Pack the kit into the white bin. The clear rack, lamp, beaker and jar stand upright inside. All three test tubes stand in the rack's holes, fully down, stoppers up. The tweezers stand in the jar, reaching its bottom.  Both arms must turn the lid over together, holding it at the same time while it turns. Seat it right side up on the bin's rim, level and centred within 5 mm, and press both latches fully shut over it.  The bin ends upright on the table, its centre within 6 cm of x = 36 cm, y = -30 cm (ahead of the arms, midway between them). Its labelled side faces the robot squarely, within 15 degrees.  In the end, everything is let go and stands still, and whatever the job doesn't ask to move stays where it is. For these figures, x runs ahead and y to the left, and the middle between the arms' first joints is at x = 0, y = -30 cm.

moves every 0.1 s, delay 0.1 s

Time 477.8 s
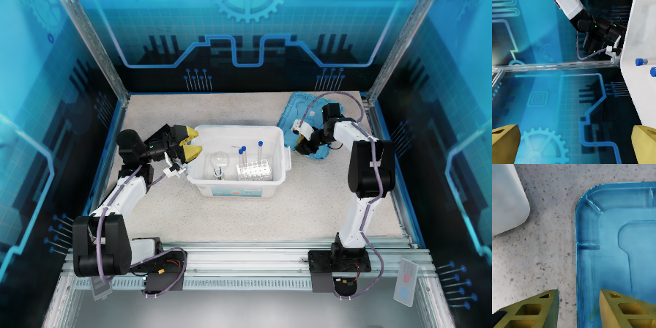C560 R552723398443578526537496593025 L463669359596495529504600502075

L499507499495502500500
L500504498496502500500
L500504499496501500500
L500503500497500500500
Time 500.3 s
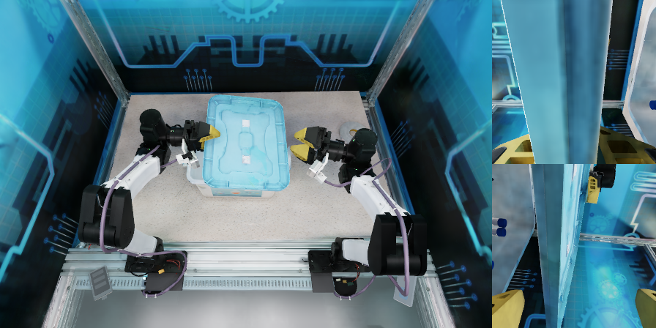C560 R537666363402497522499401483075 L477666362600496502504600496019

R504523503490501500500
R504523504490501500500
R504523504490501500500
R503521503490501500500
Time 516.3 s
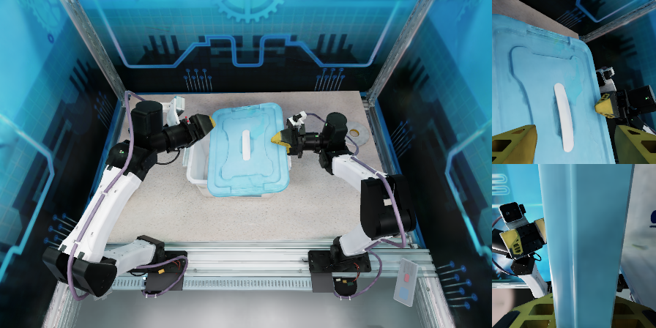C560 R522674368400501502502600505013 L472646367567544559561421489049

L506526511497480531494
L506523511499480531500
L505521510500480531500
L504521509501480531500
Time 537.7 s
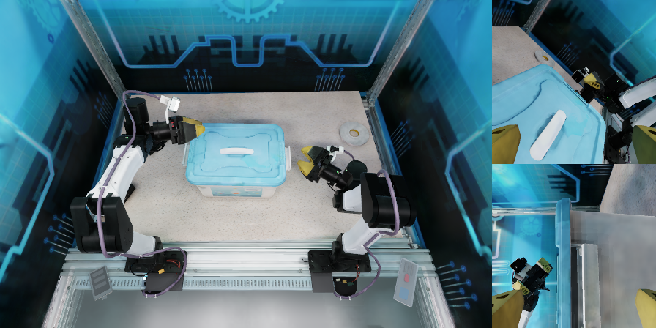C560 R549701370421501561504600504075 L462659376595514527529431434075

L467510499479490486500
L467514499479489487500
L467517498480489487500
L468520497480489487500
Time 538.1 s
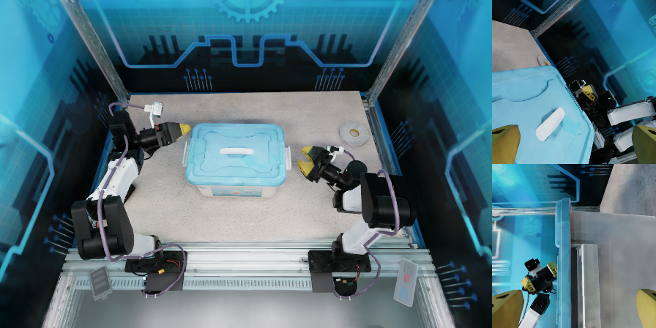C560 R549701370421501561504600504075 L450663377593508536525416453075

L468523496481490487500
L470530496481491488500
L472538498480491488500
L478538500481493490500
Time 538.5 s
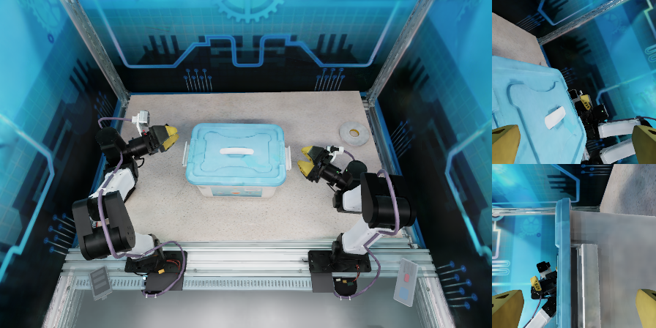C560 R549701370421501561504600504075 L440669376589504545520407468075

L480540499481493490500
L480540499482493490500
L482540498483493490500
L485535498485494490500
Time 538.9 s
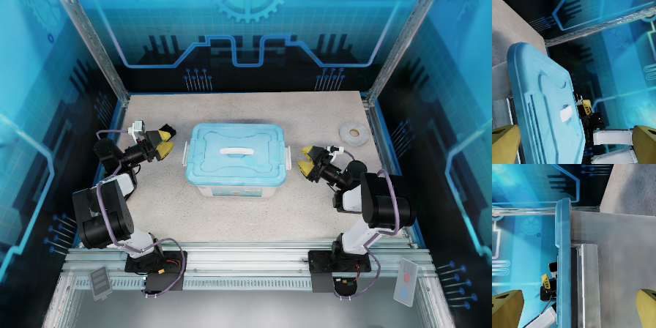C560 R549701370421501561504600504075 L433679377587503550513402483075

L490528498489495492500
L492526498491494493500
L496528498491494493500
L497529499491493493500
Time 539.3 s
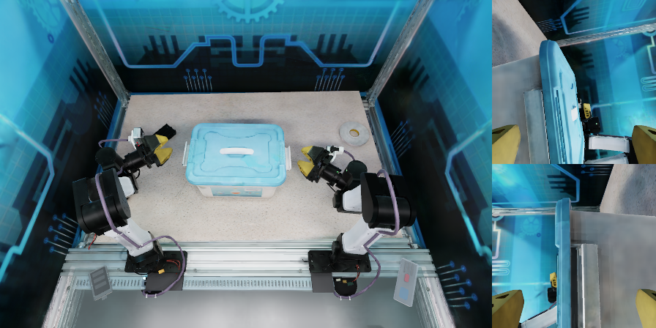C560 R549701370421501561504600504075 L430686377585502552508401491075

L498525500492493494500
L500521499492494495500
L501518499492495495500
L502520500491495495500
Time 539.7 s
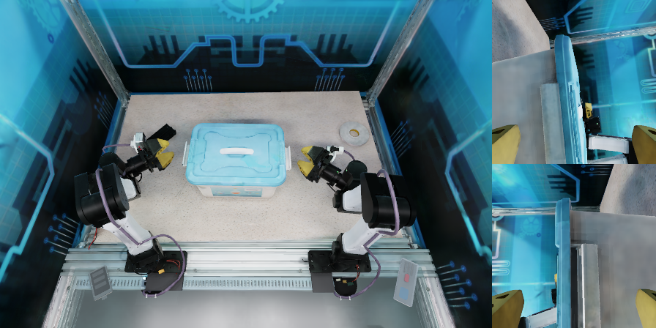C560 R549701370421501561504600504075 L430690376585502552506400494075

L502522500490495495500
L504523499489496494500
L504524499489496494500
L503524499489495495500
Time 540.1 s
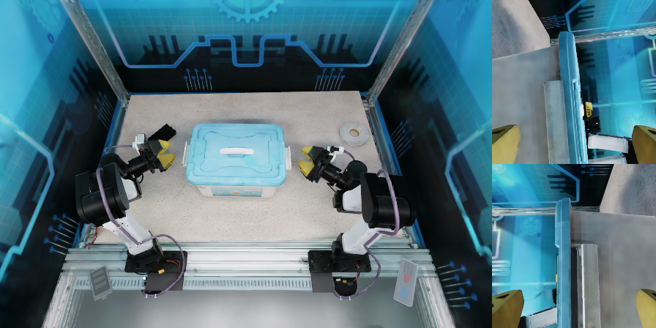C560 R549701370421501561504600504075 L431692376586502551505400496075

L501519499491495495500
L500516500492495496500
L499516500492495496500
L499515500492495496500
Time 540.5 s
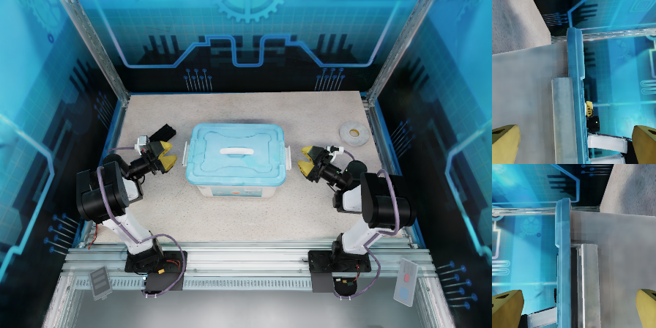C560 R549701370421501561504600504075 L432694376586503551504400498075

L500515500492495496500
L499515500492495496500
L499513501493495497500
L499509501495497498500
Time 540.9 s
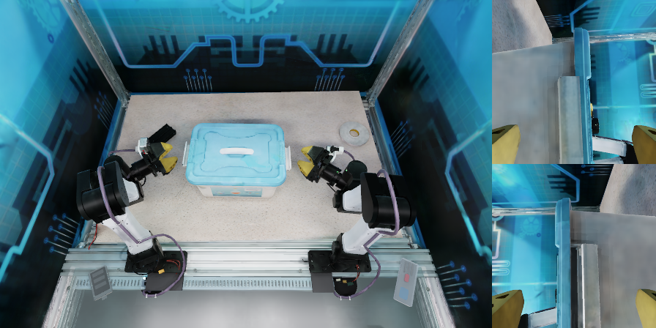C560 R549701370421501561504600504075 L432696375585503553502400502075

L499505501497498499500
L500503500
hold
hold
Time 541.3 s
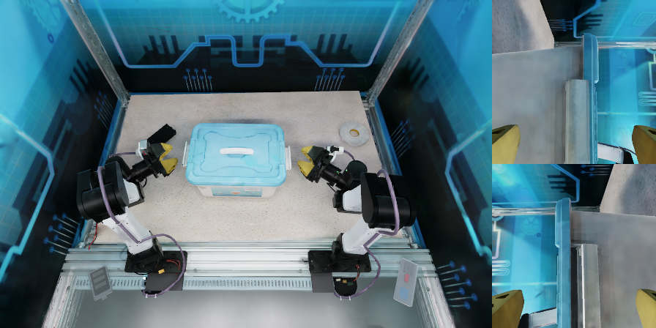C560 R549701370421501561504600504075 L431698376583504555500400506075

hold
hold
hold
R492501500 L509500499
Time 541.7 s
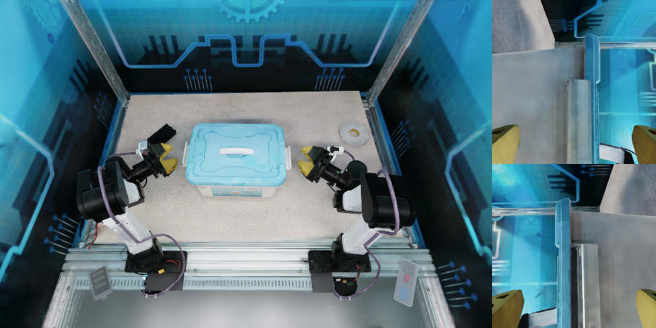C560 R549701370421501561504600504075 L431698376583504555501400506075

R485502500 L517501499
R478502501 L523500499
R478500503 L523497501
R480497505501503500500 L520494503503497500500
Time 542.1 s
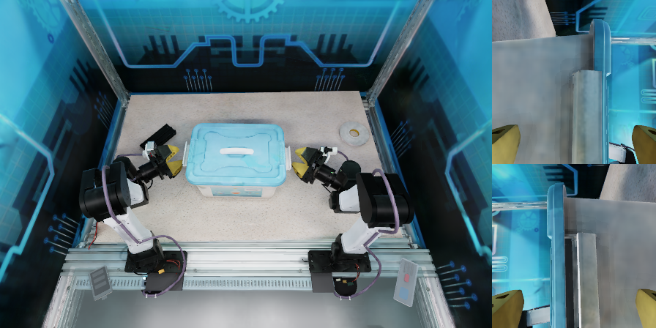C560 R542702369419502558504600502075 L438700375585505553500400508075

R482496507501504500500 L519491503503497500500
R488495508501505500500 L514488503504497500500
R491493508501505500500 L510484503505497501500
R498490509502505500500 L504482503506497501500
